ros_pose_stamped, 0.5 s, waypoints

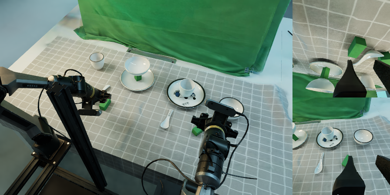R 232 -284 218, 81 4 -58, 1 -100 -6, 48. L 243 194 86, 48 2 -88, -22 97 -10, 46. Camera -255 -230 875, 58 23 -78, 38 -92 0
right_pose: {position: {x: 0.2323, y: -0.2843, z: 0.2180}, orientation: {x: -0.888, y: 0.008, z: -0.458, w: 0.028}}
right_gripper: {position: 0.0482}
left_pose: {position: {x: 0.2433, y: 0.1937, z: 0.0857}, orientation: {x: -0.118, y: 0.962, z: -0.021, w: 0.245}}
left_gripper: {position: 0.0456}

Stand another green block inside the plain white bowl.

right_pose: {position: {x: 0.2322, y: -0.2841, z: 0.2182}, orientation: {x: -0.888, y: 0.007, z: -0.459, w: 0.029}}
right_gripper: {position: 0.0488}
left_pose: {position: {x: 0.2294, y: 0.1968, z: 0.0790}, orientation: {x: 0.009, y: 0.967, z: 0.000, w: 0.255}}
left_gripper: {position: 0.0462}
